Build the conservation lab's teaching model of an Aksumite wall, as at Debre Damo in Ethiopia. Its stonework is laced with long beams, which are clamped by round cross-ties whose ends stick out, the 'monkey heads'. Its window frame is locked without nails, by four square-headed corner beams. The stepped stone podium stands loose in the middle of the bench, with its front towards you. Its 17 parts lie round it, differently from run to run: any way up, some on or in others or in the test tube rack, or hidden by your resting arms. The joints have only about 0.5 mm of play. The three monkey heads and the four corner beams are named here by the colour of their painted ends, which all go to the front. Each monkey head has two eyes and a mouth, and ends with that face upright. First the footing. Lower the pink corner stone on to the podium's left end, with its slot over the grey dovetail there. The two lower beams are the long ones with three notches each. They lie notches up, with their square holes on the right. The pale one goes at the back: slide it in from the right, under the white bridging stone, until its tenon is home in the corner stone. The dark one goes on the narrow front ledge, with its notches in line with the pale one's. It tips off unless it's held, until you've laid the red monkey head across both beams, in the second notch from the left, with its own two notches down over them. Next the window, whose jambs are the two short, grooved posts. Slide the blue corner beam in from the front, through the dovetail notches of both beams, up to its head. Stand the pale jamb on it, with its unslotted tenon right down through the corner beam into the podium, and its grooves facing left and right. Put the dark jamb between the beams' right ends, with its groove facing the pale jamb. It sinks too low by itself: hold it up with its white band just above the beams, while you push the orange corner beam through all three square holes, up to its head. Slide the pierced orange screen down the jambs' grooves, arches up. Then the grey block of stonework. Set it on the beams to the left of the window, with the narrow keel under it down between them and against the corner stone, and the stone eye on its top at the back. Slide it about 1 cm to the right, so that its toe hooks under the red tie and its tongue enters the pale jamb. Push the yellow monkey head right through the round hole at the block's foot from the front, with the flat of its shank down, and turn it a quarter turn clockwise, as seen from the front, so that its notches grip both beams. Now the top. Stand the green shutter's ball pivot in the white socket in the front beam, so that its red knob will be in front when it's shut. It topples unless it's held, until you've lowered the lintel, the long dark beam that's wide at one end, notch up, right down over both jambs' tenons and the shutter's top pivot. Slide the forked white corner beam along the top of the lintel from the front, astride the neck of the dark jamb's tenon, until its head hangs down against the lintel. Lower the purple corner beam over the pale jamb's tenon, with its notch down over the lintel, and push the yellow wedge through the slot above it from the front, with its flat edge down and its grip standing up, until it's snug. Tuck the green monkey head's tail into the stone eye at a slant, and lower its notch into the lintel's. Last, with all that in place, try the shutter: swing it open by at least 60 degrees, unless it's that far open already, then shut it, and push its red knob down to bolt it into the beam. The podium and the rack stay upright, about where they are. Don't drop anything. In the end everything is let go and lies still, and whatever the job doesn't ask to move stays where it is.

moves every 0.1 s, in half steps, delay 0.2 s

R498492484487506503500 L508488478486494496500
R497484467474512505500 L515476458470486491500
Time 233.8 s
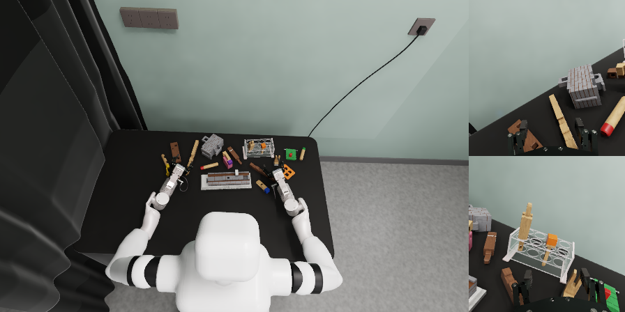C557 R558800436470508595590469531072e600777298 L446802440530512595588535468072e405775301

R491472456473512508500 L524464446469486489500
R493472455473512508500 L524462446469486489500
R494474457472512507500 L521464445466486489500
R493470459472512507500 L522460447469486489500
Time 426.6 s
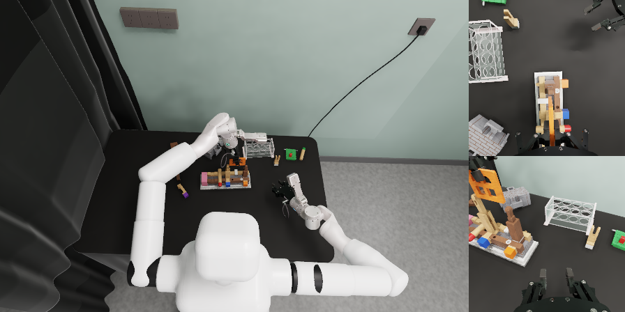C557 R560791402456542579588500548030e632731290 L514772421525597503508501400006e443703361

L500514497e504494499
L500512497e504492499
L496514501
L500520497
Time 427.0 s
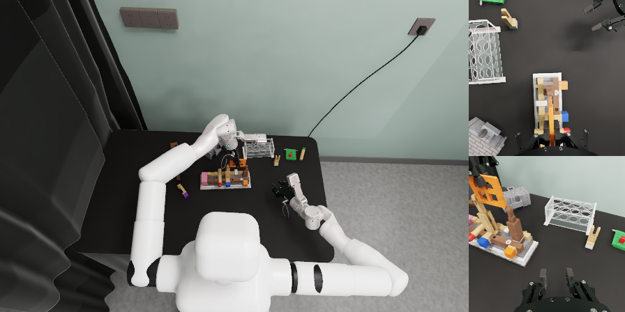C557 R560791402456542579588500548030e632731290 L514774421525597502508500400006e444704361

L502524496
L500522497
L500518497
L499518498
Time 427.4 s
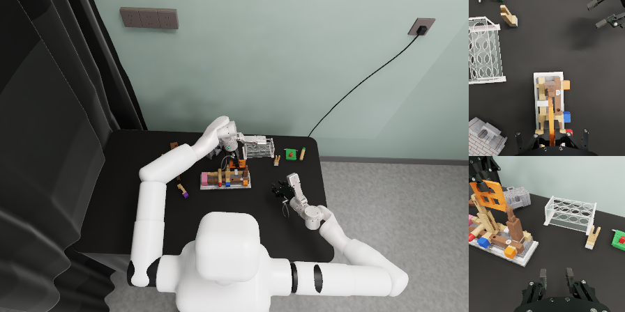C557 R560791402456542579588500548030e632731290 L514777421525597503508501400006e444704361

L500518497
L500518497
L500512497
L500508497
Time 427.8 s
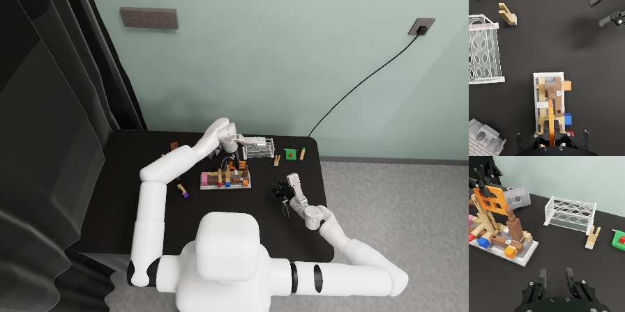C557 R560791402456542579588500548030e632731290 L514780421525597503508501400006e444706361

L499504498
L499504498
L500504497
L500504497
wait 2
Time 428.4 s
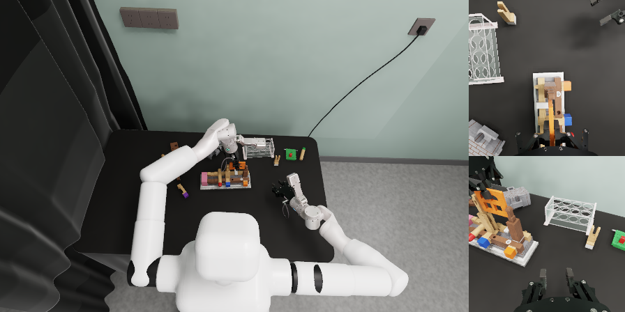C557 R560791402456542579588500548030e632731290 L514781421525597502508501400006e444706361

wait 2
L499502498
L500504497
L502508499
L500510500
L500510500
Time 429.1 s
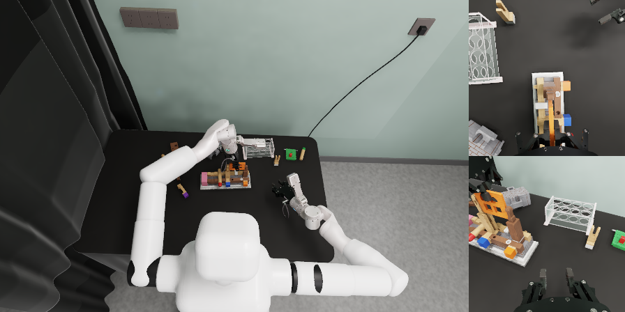C557 R560791402456542579588500548030e632731290 L514782420525597502508500400006e443707361

L501508502
L501508502
L501510502
L500506500
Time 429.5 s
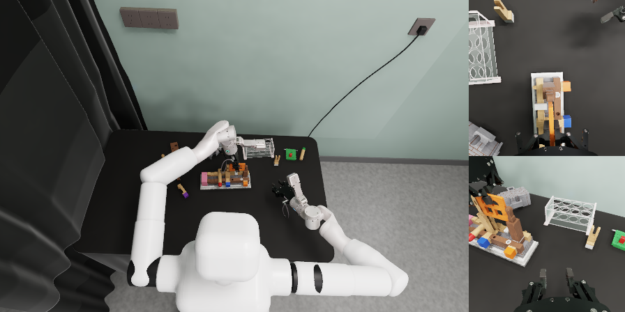C557 R560791402456542579588500548030e632731290 L514784421525597502508500400006e443708361

hold
hold
hold
L501518502
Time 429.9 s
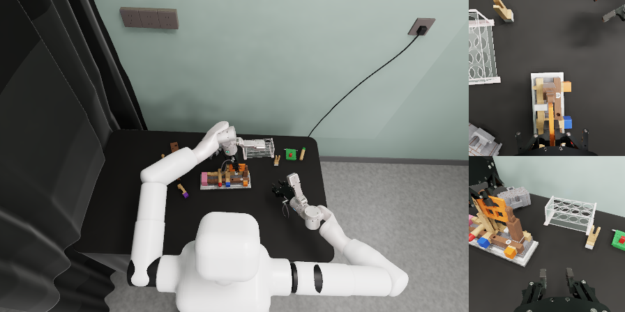C557 R560791402456542579588500548030e632731290 L514784420525597502508500400006e443709361

L500536500
L499530498
L499526498
L500526500
L500530500
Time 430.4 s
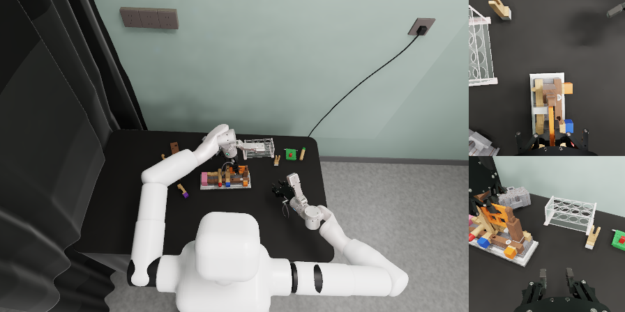C557 R560791402456542579588500548030e632731290 L514789420525597502508500400006e444711362

L500518500
L500516500
L500516500
L500518500
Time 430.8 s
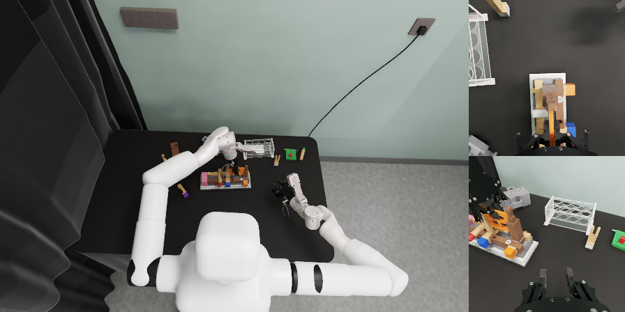C557 R560791402456542579588500548030e632731290 L514794421525597502508500400006e444714362

L500516500
L500516500
L500516500
L500510500
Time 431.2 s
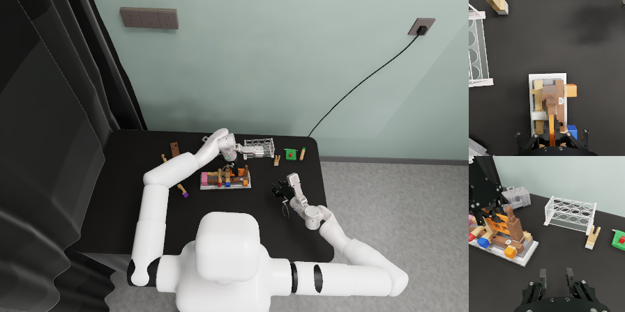C557 R560791402456542579588500548030e632731290 L514797420525597502508500400006e444715362

hold
hold
hold
hold
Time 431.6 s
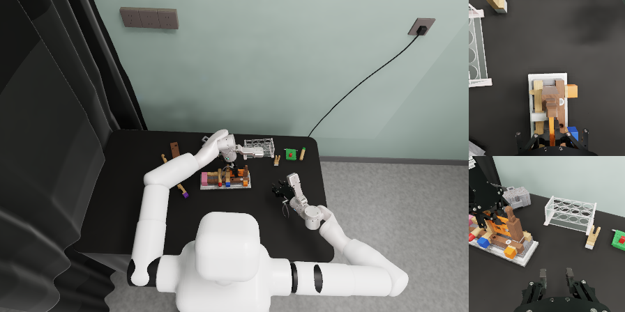C557 R560791402456542579588500548030e632731290 L514798421525597502508500400006e444716362

hold
L500500500498500501514
L500500500498500501510
L501500502500500500507
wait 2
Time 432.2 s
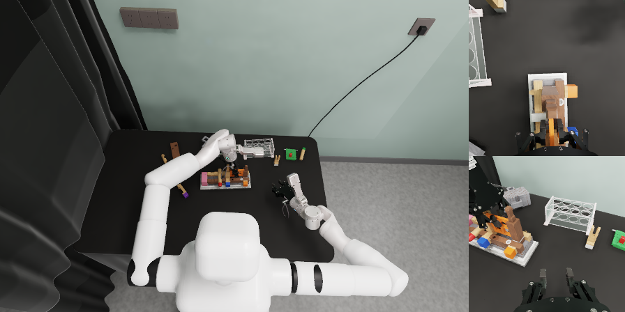C557 R560791402456542579588500548030e632731290 L514798421525597502508500400016e445716362

hold
L497484500
L493470498
L490460500
L490458503
L494472502
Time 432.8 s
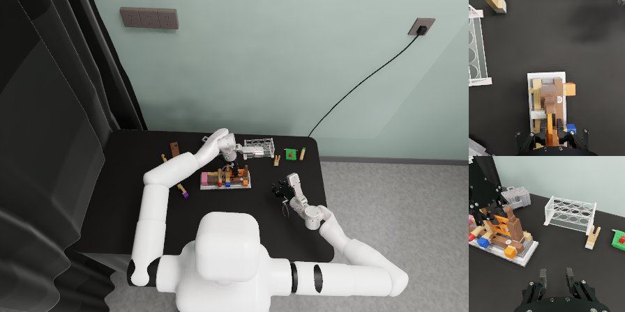C557 R560791402456542579588500548030e632731290 L513794420525597502508500400016e444714362

L498488501
hold
hold
hold
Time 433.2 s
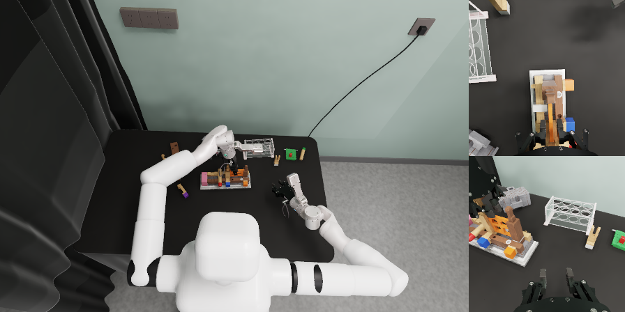C557 R560791402456542579588500548030e632731290 L512791420525597502508500400016e442712362

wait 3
L503486526505490491540
L504474550508478481540
L496484559508472478540
L490498561508472478524
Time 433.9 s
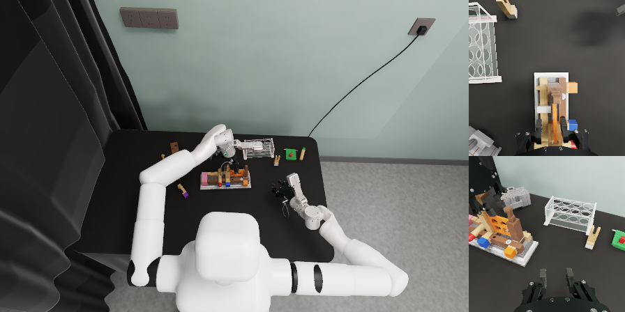C557 R560791402456542579588500548030e632731290 L513788425531595507515502401047e440713361

L480510559507470479512
L470514559505468481500
L461520557503468485500
L454522554503468488500
